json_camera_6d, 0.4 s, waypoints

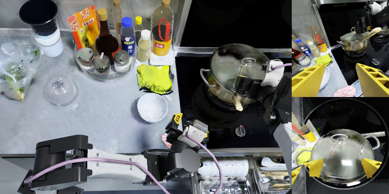R 380 -61 806, 0 -54 84, 100 7 5, 94. L 142 81 736, 40 -72 57, 88 47 -2, 69. Camera 881, 5 -47 -88
{"right": {"position": [0.380, -0.061, 0.806], "rotation": [0.084, -0.837, -0.541, 0.996, 0.070, 0.046], "gripper": 0.094}, "left": {"position": [0.142, 0.081, 0.736], "rotation": [0.250, -0.507, -0.825, 0.883, 0.469, -0.020], "gripper": 0.069}}

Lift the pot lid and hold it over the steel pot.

{"right": {"position": [0.372, -0.100, 0.792], "rotation": [0.065, -0.766, -0.639, 0.997, 0.077, 0.009], "gripper": 0.094}, "left": {"position": [0.201, 0.094, 0.728], "rotation": [0.154, -0.415, -0.897, 0.910, 0.412, -0.035], "gripper": 0.068}}
